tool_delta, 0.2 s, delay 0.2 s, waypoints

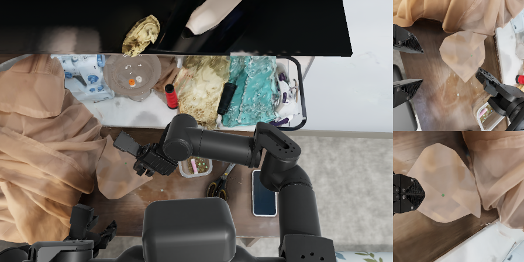R -205 1149 389, -40 89 21, 45 -1 89, 0. L -281 1069 182, 15 82 56, 96 0 -27, 48. Camera 1223, -1 91 40, 100 1 0

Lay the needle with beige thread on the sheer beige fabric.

R519484532501500500499 L500500500500500500501
